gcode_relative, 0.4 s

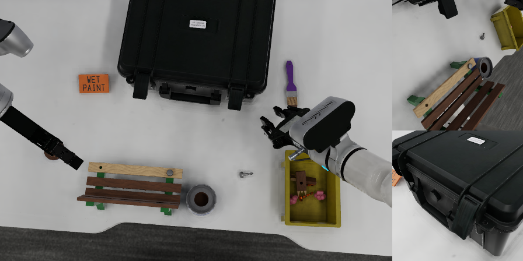R 407 -116 83, 49 50 -71, 69 -72 -3, 28. L 275 214 207, -33 -61 -72, -34 -63 69, 22. Camera 156 3 975, 23 2 -97, 10 -99 0

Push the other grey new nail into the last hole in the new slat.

T1 G91 G1 X2.9 Y-31.4 Z-18.8 A-0.7 B-0.4 C-12.9 S27.8
